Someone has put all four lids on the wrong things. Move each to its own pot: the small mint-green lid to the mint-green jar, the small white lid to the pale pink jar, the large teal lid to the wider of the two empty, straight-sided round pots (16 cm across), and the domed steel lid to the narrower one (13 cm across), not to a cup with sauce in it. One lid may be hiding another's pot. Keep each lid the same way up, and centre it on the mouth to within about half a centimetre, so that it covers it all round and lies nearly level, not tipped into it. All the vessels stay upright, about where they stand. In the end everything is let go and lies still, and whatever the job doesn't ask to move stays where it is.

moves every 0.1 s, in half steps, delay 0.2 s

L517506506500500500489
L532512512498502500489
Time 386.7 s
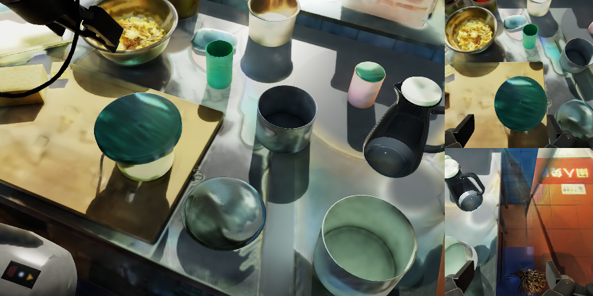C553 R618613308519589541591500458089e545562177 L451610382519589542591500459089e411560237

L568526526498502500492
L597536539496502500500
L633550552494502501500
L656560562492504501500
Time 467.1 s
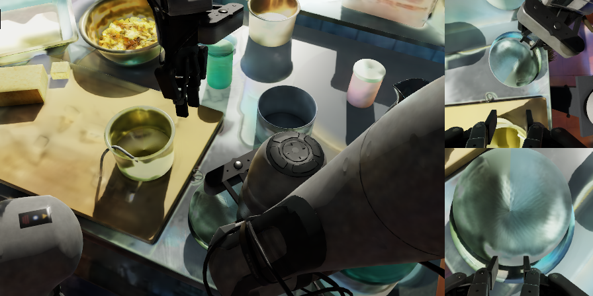C553 R511693340490598517588500548035e550541266 L486645380507591460459466416040e440534306

R487488506502522500500 L513448510464482504500
R487490510502516500500 L512456513462482505500
R490492515502510500500 L512466513462482505500
R490496519502508500500 L512470515463482507500
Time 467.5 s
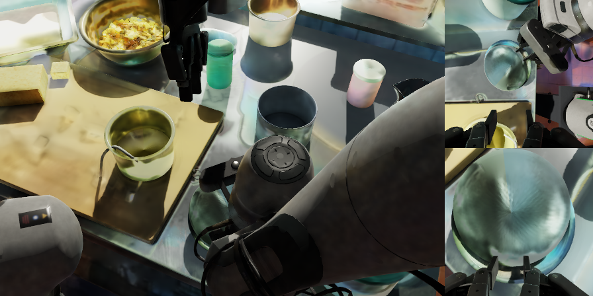C553 R509693339492598518592500539035e548541264 L487638381506587451468455417040e438535312

R488498522 L514476514464484506500
R488502522 L514480512464484506500
R487506524 L514484512464484506500
R487508524 L513488510464484506500
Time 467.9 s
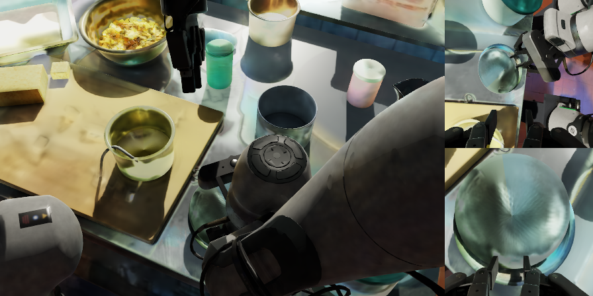C553 R508692340492598519593500536035e548541264 L488636383509579440479442421040e434538324

R487510524 L513494510464484506500
R486510522 L512498513464486506500
R488510520 L512506513465486508500
R490508515 L512512513465486508500
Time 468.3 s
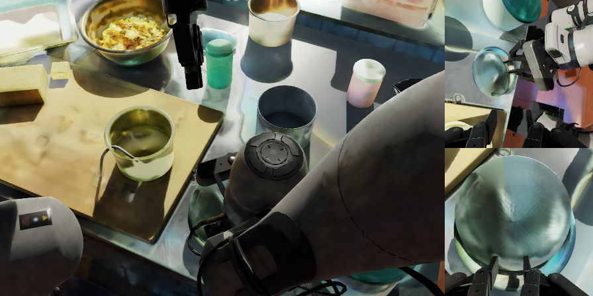C553 R507693342492598520593500536035e547542265 L489637384512570429491430429040e430544336

R490506513 L512526513465486508500
R491506511 L512534513464486506500
R491504509 L512544513466486506500
R491504509 L511548511470488504500
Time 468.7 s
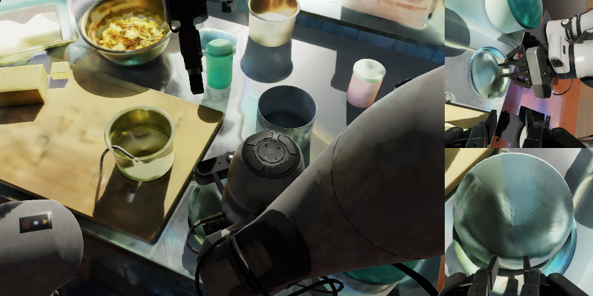C553 R507693343492598520593500536035e546543266 L490642385515561423501422438040e428550345

R493504509 L511550509474490503500
R495504505 L511552509476492501500
L511566511478492503500
L514584512478490503500
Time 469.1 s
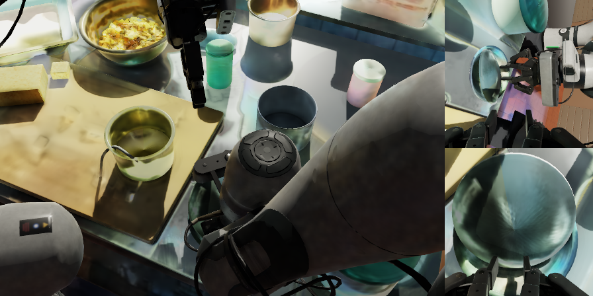C553 R506693344493598520594500535035e546543267 L490651386519552417508415448040e427558354

L515598510480490502500
L517608506482490502500
L517600494486494500500
L518586484490496499500
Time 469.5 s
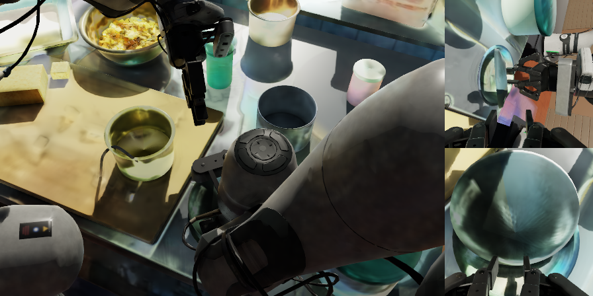C553 R505694344493598519594500535035e545544267 L491664386522545413513411457040e427567361

R504498500 L516562484
R504498500 L512540486
R504498500 L507518491
L503504496
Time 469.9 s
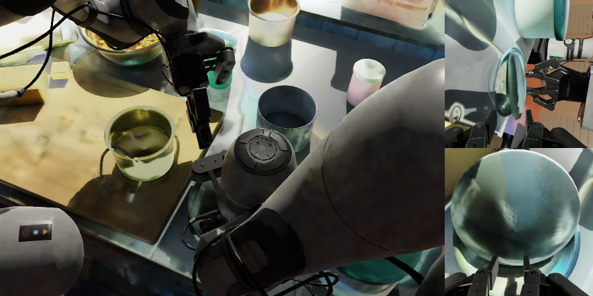C553 R505694344493598519594500535035e545544267 L493678383524540412515408463040e427575367

hold
hold
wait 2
L498496498
L500494500
